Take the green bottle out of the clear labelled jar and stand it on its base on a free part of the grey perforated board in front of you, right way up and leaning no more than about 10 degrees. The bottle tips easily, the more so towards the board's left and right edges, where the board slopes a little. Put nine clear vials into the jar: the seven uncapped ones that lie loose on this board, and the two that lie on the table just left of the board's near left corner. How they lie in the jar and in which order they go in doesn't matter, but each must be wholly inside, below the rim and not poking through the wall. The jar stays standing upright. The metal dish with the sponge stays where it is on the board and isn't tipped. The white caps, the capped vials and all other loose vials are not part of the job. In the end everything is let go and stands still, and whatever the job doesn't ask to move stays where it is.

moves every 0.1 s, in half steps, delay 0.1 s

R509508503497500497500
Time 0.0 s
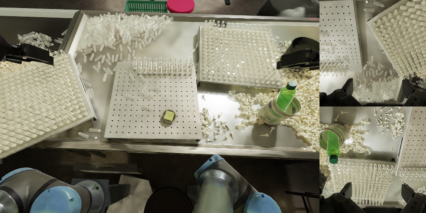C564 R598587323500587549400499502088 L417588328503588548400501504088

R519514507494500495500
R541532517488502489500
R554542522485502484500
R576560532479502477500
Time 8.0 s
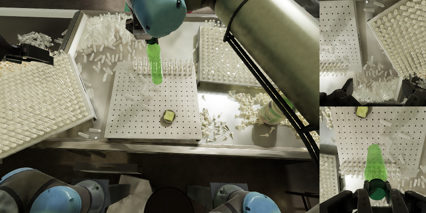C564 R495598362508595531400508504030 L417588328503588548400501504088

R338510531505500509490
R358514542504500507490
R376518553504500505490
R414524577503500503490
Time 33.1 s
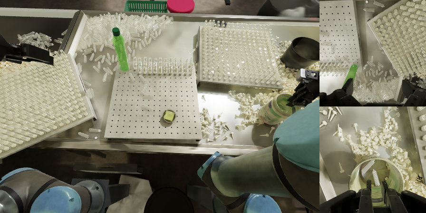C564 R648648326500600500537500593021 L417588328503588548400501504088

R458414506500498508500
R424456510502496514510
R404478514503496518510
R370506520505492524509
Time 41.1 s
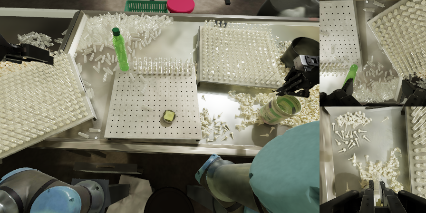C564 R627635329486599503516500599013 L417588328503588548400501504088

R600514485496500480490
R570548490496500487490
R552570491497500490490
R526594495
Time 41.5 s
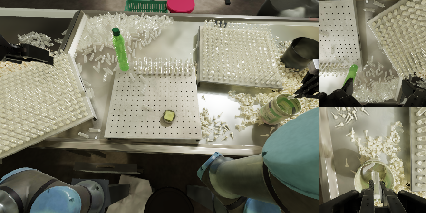C564 R646639327499600500516500599013 L417588328503588548400501504088

R511600495
R501592498
R499578498
R499562498
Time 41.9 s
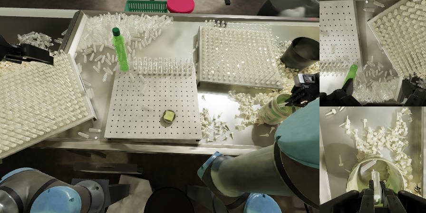C564 R649655327500600500516500599013 L417588328503588548400501504088

R499558496
R499544498
R499534498
R499518498
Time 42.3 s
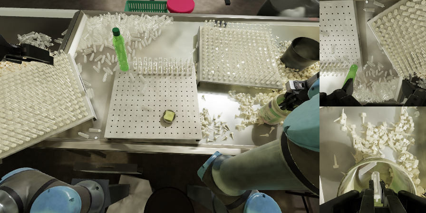C564 R649664327500600500516500599013 L417588328503588548400501504088

R499508498
hold
hold
R499502498500500500514
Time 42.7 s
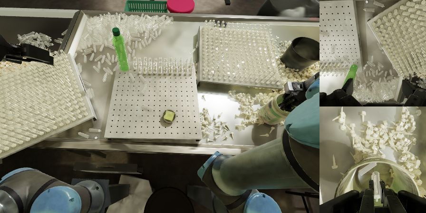C564 R649666327500600500516500599013 L417588328503588548400501504088

R499502498500500500507
R499502498500500500507
hold
R499484498
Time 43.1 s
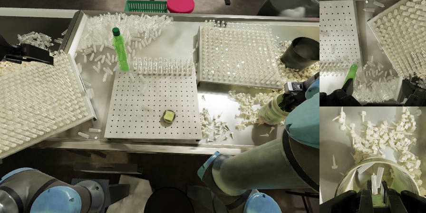C564 R649666327500600500516500599019 L417588328503588548400501504088

R499468498
R502430499
R502408499
R498382501
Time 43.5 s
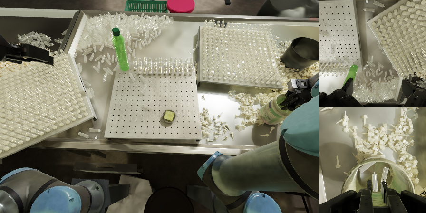C564 R648659326500600500516500599020 L417588328503588548400501504088

R494378500
R476392503501502504500
R459414502502502506500
R422454504505504511511
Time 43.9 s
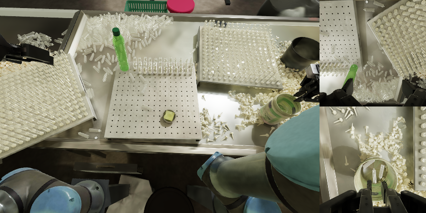C564 R646639326499600500517500599020 L417588328503588548400501504088

R401478504506504515511
R366508504508506521510
R349518503509506524500
R332528504509508524500
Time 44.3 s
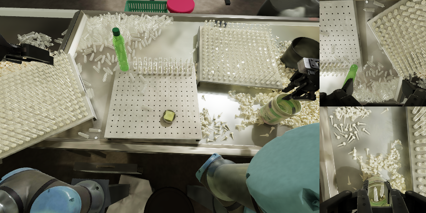C564 R631635327491600503520498598031 L417588328503588548400501504088

R332528504510508526500
R332528504508506527500
R332526504510506526500
R333526506507506525500
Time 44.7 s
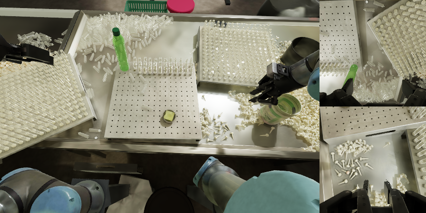C564 R597641327473596511525496597031 L417588328503588548400501504088

R332528504507508525500
R332528504508506527500
R334528503508506527500
R334526503508506527500
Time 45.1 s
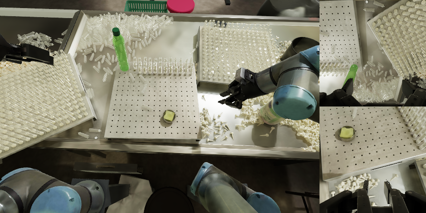C564 R567646328459589517530496595031 L417588328503588548400501504088

R332528504508506527500
R332528502508506527500
R332528502506506527500
R338526502504506526500
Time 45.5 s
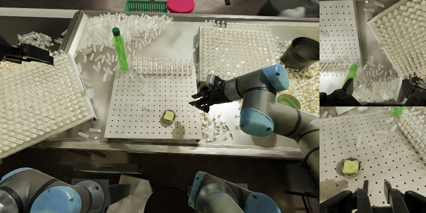C564 R537651329445580523534496594031 L417588328503588548400501504088

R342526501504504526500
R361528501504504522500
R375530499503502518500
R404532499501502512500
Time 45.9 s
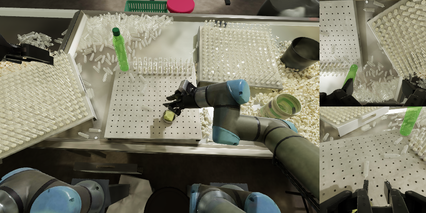C564 R510656330435570528538499593031 L417588328503588548400501504088

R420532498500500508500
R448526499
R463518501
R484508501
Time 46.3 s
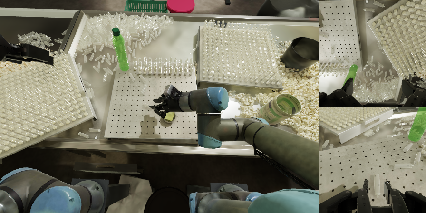C564 R497661330431567528538500593031 L417588328503588548400501504088

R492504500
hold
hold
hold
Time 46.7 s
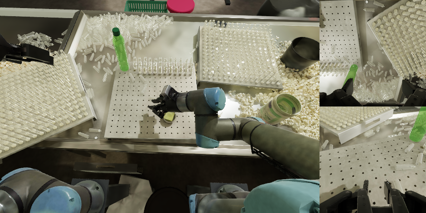C564 R495662330431567528538500593031 L417588328503588548400501504088

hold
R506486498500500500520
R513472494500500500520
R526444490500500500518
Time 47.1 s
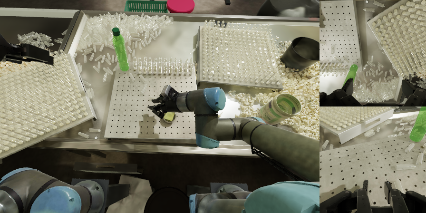C564 R496661329431567528538500593039 L417588328503588548400501504088

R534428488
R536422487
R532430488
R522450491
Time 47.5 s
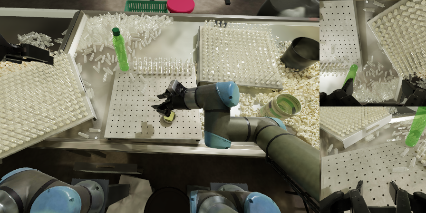C564 R501649327431567528538500593050 L417588328503588548400501504088

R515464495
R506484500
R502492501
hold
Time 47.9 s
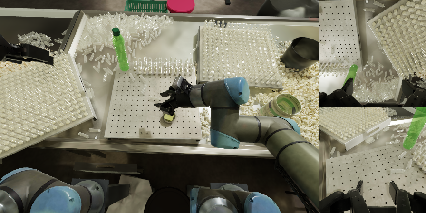C564 R504644326431567528538500593050 L417588328503588548400501504088

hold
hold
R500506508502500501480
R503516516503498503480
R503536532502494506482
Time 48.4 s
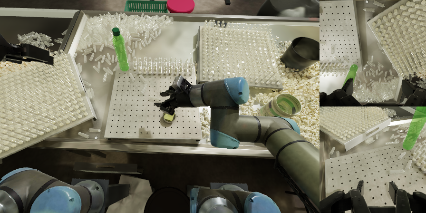C564 R504644327431567528538500593040 L417588328503588548400501504088

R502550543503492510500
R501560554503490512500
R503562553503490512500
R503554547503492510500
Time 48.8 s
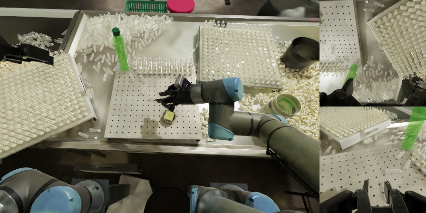C564 R504653335426562526533500594030 L417588328503588548400501504088

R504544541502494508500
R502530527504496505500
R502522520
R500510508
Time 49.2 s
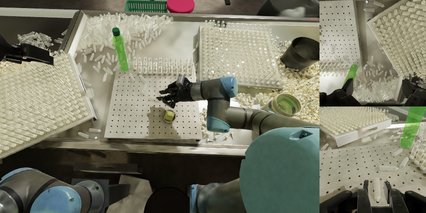C564 R505661341422558524529500596030 L417588328503588548400501504088

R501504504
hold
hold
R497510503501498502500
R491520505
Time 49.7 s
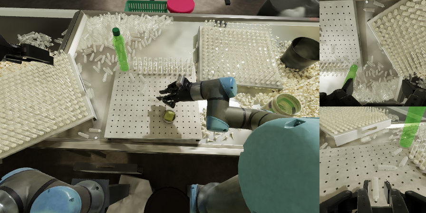C564 R505662342422558524529499596030 L417588328503588548400501504088

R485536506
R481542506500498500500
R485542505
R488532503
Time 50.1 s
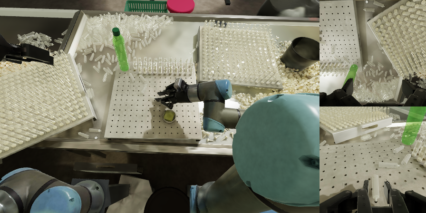C564 R502668343421557523528499596030 L417588328503588548400501504088

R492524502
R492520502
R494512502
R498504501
